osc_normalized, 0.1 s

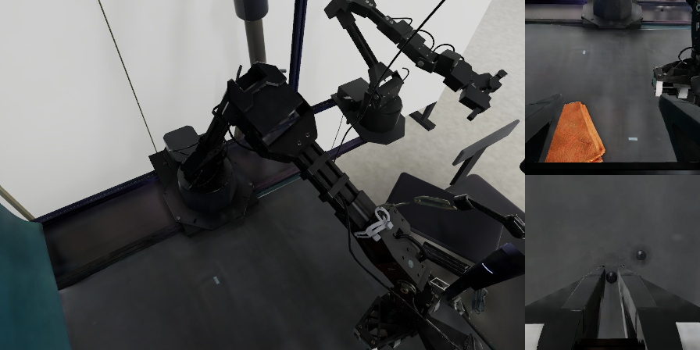R -148 -2 41, 1 22 -98, 100 0 1, 7. L 0 182 275, 0 -98 -20, -100 0 2, 66. Camera 122 -2 712, -30 -52 -80, -86 50 0

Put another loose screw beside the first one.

[0.000, 0.000, -0.018, 0.000, 0.000, 0.000, 1.00, 0.000, 0.000, 0.000, 0.000, 0.000, 0.000, -1.00]
